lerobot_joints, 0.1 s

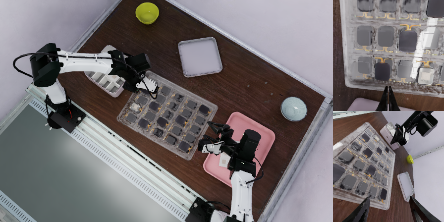R joints 16 75 39 -8 -54 -95, 257 -184 153, 16 89 -42, 62 24 75, 64. L joints -37 99 65 -42 9 43, 269 163 65, 11 -27 -96, -98 -16 -7, 2. Camera -17 -179 1175, 23 16 -96, 58 -81 0
{"right_j1.pos": 16.3, "right_j2.pos": 75.4, "right_j3.pos": 38.8, "right_j4.pos": -8.3, "right_j5.pos": -54.4, "right_j6.pos": -94.9, "right_grip.pos": 68, "left_j1.pos": -37.5, "left_j2.pos": 98.6, "left_j3.pos": 65.4, "left_j4.pos": -42.1, "left_j5.pos": 8.6, "left_j6.pos": 42.5, "left_grip.pos": 2}

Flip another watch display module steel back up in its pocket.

{"right_j1.pos": 16.3, "right_j2.pos": 75.4, "right_j3.pos": 38.8, "right_j4.pos": -8.3, "right_j5.pos": -54.4, "right_j6.pos": -94.9, "right_grip.pos": 68, "left_j1.pos": -34.8, "left_j2.pos": 100.4, "left_j3.pos": 63.8, "left_j4.pos": -36.7, "left_j5.pos": 13.0, "left_j6.pos": 46.7, "left_grip.pos": 46}
